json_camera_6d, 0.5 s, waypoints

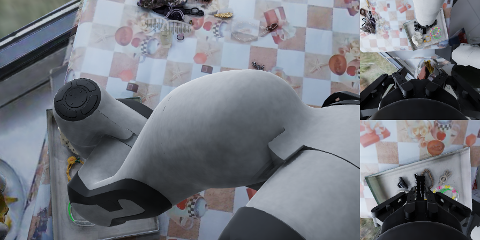R -144 87 935, 0 35 94, -11 93 -35, 25. L -334 -66 690, -1 32 95, -18 93 -32, 85. Camera 952, 0 -35 -94
{"right": {"position": [-0.144, 0.087, 0.935], "rotation": [0.994, 0.106, -0.041, -0.113, 0.929, -0.352], "gripper": 0.025}, "left": {"position": [-0.334, -0.066, 0.690], "rotation": [0.984, 0.174, -0.048, -0.180, 0.931, -0.317], "gripper": 0.085}}

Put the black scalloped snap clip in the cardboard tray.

{"right": {"position": [-0.143, 0.087, 0.932], "rotation": [0.994, 0.104, -0.042, -0.112, 0.930, -0.350], "gripper": 0.004}, "left": {"position": [-0.334, -0.066, 0.690], "rotation": [0.984, 0.174, -0.048, -0.180, 0.931, -0.317], "gripper": 0.085}}
